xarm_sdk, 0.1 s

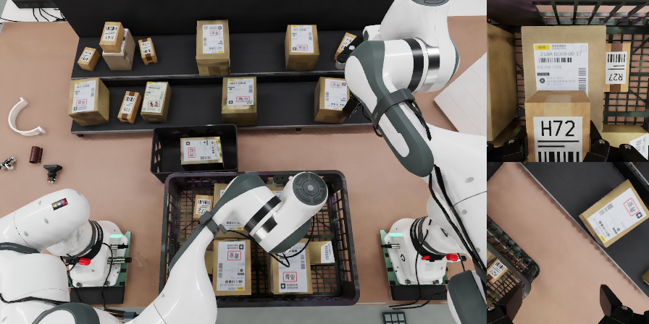R 335 -280 332, 0 0 -100, 73 -68 0, 89. L 49 -87 150, -1 1 -100, 3 -100 -1, 61. Camera -90 32 1040, 34 0 -94, -1 -100 -1
right.set_servo_cartesian([335.4, -279.9, 332.2, 179.8, 0.1, 47.0])
right.set_gripper_position(843)
left.set_servo_cartesian([48.9, -86.5, 150.5, -179.4, 0.3, 1.7])
left.set_gripper_position(578)

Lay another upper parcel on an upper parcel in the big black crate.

right.set_servo_cartesian([335.5, -280.1, 332.3, 179.8, 0.1, 47.0])
right.set_gripper_position(849)
left.set_servo_cartesian([51.7, -92.6, 127.3, -179.9, 0.0, 1.5])
left.set_gripper_position(256)
